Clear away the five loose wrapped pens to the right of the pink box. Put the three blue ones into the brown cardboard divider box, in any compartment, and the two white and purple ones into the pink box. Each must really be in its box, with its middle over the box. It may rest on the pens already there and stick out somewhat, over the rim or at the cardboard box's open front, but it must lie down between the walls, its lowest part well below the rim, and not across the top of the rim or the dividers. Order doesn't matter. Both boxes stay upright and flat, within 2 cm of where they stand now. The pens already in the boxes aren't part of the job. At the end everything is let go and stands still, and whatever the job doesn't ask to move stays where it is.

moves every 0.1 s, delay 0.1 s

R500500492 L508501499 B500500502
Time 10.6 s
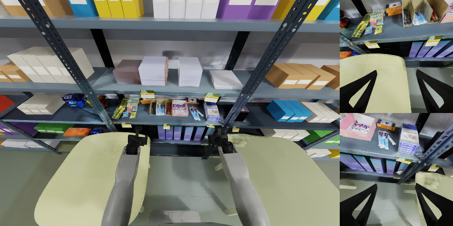C547 R585688361507561579599485502090e578658209 L439689358493562578599512499089e449658207 E500547

R499499484 L516499499499499499500
R498500466 L533501497498499497489
R498504452 L549501497498499495489
R498505442 L558501496497498495483
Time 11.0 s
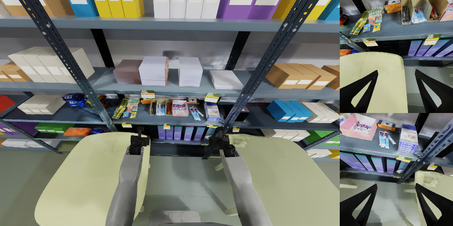C547 R585686354507560579599485502090e578658202 L446690357492564576599511501081e454658207 E500547

R498506437 L560501495497498495489
R498503437 L561501495497498494484
R497502437 L559501495497498494490e531497500
R497502443 L550501495497498495488e521497501
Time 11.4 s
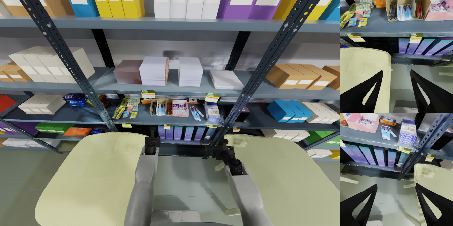C547 R586687332507561579599484503090e578654181 L469691355494568573600505504059e470658207 E500547

R498502449e498482450 L543500497498499496494
R498502463 L523501499498498499493
R497502476 L520500499499499498500e501500503
R497499490 L512498501e494501503
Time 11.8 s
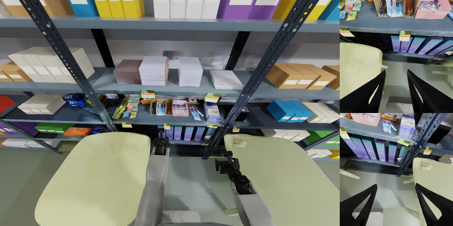C547 R586688315507561579599484503090e578648164 L484692353495571570600501506048e477657206 E500547

R498498497 L503498503
L493499503
R499498501 L497498502
L499498502
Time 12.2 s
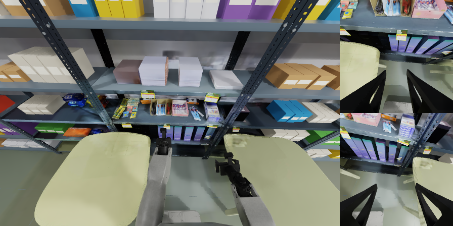C547 R585688313507561579599484503090e578648162 L487692352496572570600500506047e476657207 E500547

L499498502
L499498502
L499498501
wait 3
B503496500
B507493500
B510489500
B513487500
B514485500
B514485501
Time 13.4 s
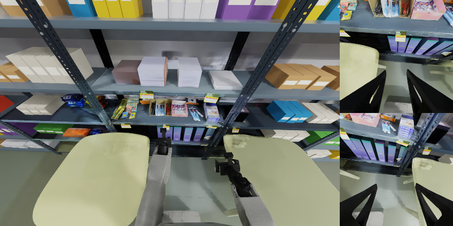C547 R588684317508561579599484502090e580644165 L489688356496571570600500505047e478653210 E500547

B514485500
B514485500
B514485500
B514485500
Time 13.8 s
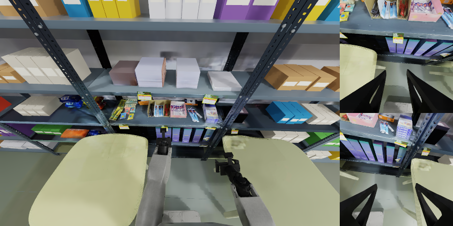C547 R589685318507561579599484503090e582645167 L490689357496571570600500506047e480654211 E500547

B514486500
B514486500
B514486500
B513485500
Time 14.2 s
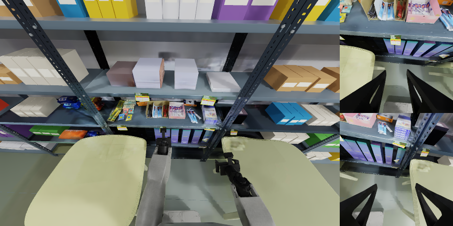C548 R587685315508561579599484503090e579645163 L488689354496571570600500505047e477654208 E500547

B514485500
B514485500
B514485500
B514485500
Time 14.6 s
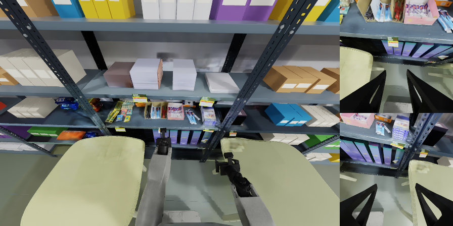C546 R587681318507561579599484503090e580641167 L488685358496571570600500506047e478650212 E500547

B514485500
B514486500
B514486500
B514486500
